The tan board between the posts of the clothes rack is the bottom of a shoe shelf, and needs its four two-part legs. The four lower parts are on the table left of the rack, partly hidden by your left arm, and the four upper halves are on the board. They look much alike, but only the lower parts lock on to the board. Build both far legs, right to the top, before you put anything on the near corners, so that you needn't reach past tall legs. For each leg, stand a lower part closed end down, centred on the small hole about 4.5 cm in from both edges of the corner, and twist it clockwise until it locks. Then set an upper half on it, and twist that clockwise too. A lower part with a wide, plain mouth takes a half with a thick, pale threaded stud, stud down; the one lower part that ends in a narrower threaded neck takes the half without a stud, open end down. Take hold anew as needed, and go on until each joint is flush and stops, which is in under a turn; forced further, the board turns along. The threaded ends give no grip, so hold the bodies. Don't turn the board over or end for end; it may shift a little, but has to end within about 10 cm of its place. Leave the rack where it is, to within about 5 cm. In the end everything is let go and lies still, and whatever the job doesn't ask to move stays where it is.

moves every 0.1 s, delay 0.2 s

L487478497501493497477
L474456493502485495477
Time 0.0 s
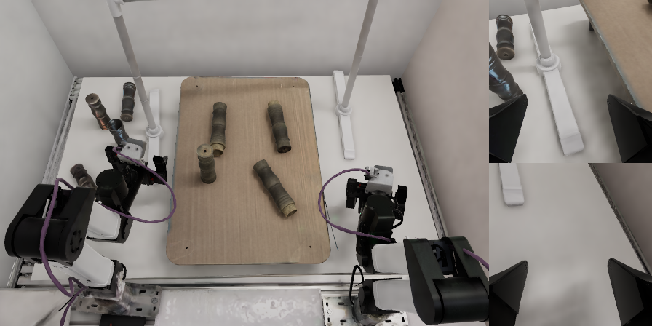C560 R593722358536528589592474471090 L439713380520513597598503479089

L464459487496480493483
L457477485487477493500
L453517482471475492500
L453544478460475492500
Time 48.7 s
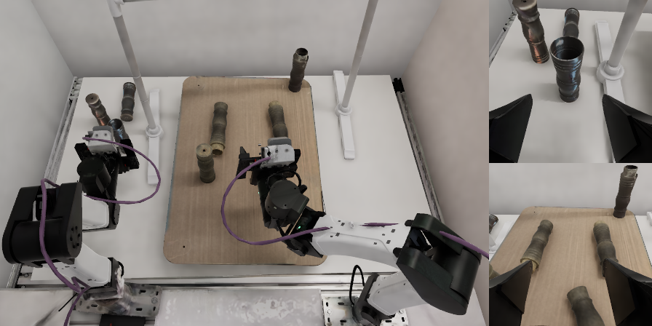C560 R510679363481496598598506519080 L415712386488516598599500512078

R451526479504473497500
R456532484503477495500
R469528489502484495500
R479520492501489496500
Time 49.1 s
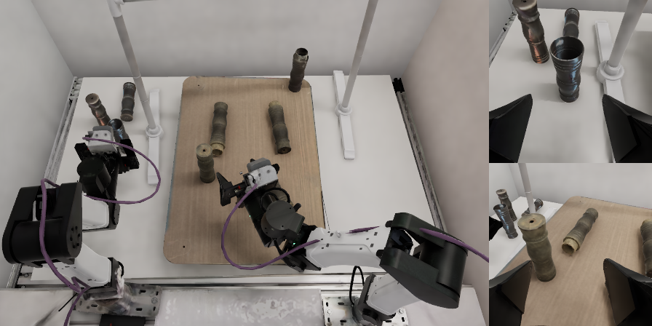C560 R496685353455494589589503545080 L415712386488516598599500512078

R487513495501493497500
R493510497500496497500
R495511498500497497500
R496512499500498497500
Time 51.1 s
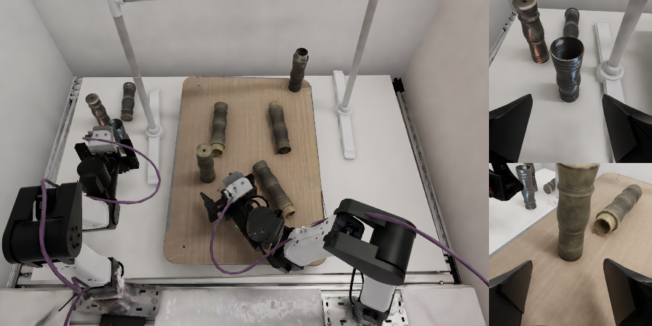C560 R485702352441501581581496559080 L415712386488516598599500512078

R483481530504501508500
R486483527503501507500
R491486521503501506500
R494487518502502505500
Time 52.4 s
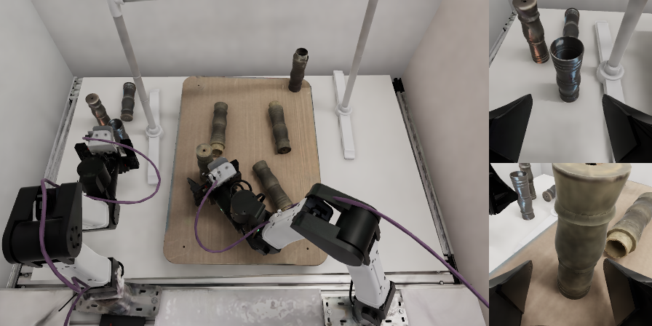C560 R475705364441497581581497559080 L415712386488516598599500512078

hold
hold
hold
R500499500500500500460
R500499500500500500460
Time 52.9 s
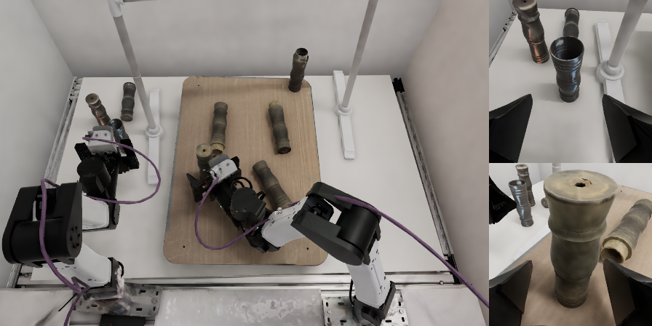C560 R475704365442495581582498558080 L415712386488516598599500512078

R500499500500500500460
R500499499500500500460
R500499499500500500463
R500500499500500500465
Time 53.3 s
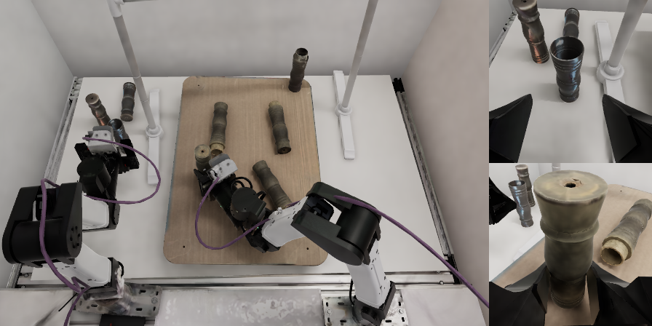C560 R475704366442495581582499558037 L415712386488516598599500512078

R500500499500500500465
R500499499500500500465
R503462497504500507490
R506425494509499514490
R509408496511497517490
R511402497512496518490
R519432515508494510490
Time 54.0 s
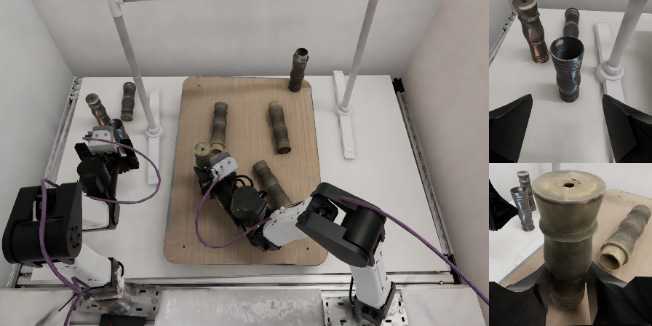C560 R476696365442491581582501558036 L415712386488516598599500512078

R525464534503493501490
R531488552498493494490
R533498557495492491490
R531490552496490492490
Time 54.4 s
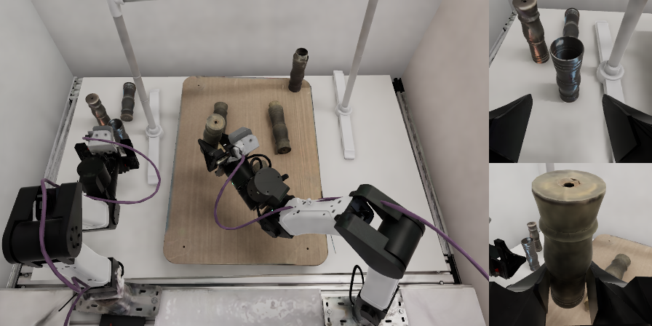C560 R483675372443476578580506560036 L415712386488516598599500512078

R530480548497489494490
R531472545498489495490
R533469546498489495490
R535471546498490495490
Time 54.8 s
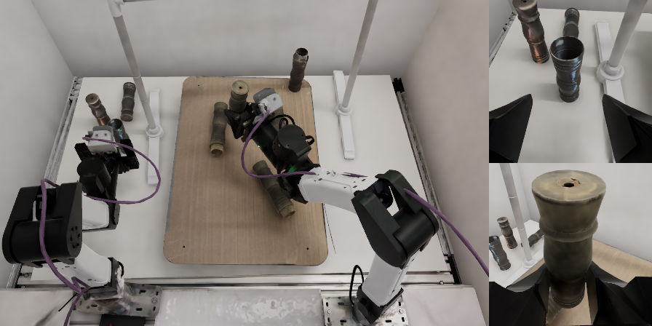C560 R497673393440484578579503561036 L415712386488516598599500512078

R535476547497490495490
R535485549496491494490
R534495551493491493490
R535501552491492493490
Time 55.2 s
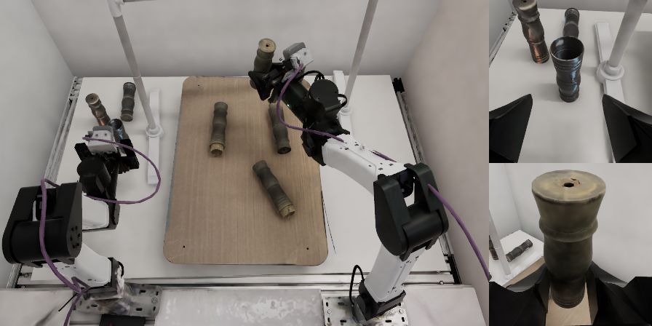C560 R511658410437482575576499564036 L415712386488516598599500512078

R536500552491493493490
R534504547492494495490
R531510542493496496490
R527522537492497497490
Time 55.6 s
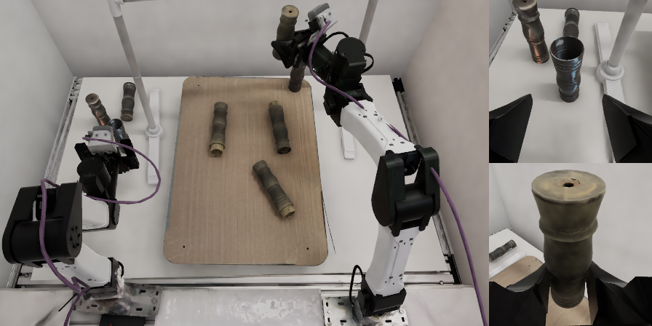C560 R523653426433486573574498567036 L415712386488516598599500512078

R525530536492498498490
R518531527493498498490
R513529519494499499490
R506522508495499499490
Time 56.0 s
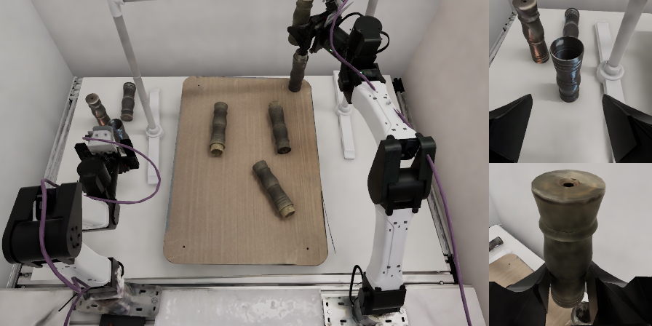C560 R534655441432491573573499568036 L415712386488516598599500512078

R500513503
R499504501
R499502501
R500502501
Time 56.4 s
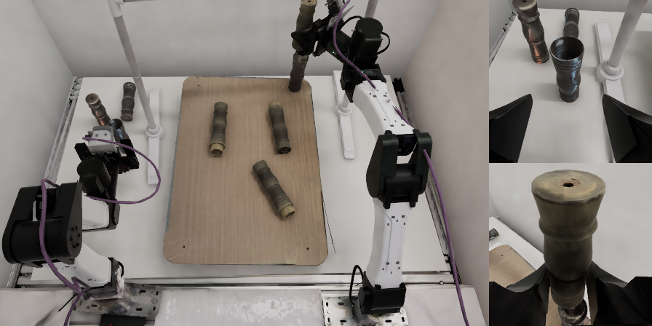C560 R537662445432495573573502568036 L415712386488516598599500512078

R499502502
R500502502
R500502502
R500502502
R500502502
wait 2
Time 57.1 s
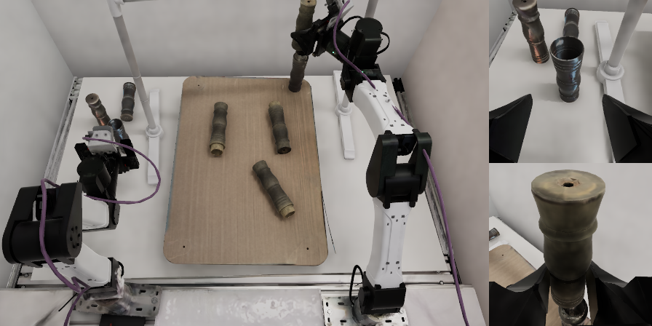C560 R536662445431495573573502569036 L415712386488516598599500512078

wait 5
R506500497
R511500495
R511507495
R510513496501501500490
